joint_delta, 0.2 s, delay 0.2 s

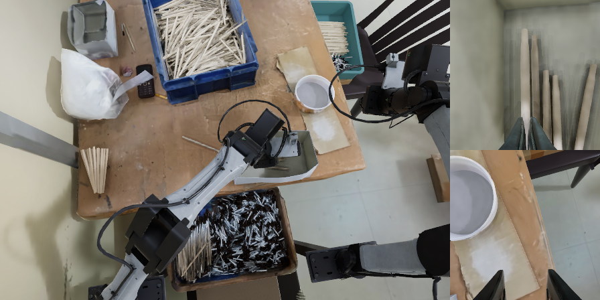R joints -15 98 86 -51 0 0, 406 -418 167, 44 -11 -89, -26 -97 -1, 32. L joints -50 139 117 -39 14 41, 343 -161 41, 11 -51 -85, -99 5 -16, 6. Camera 150 12 760, 29 -4 -96, -15 -99 0

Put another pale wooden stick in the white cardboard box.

R500500500500500500499 L496503498498497491494
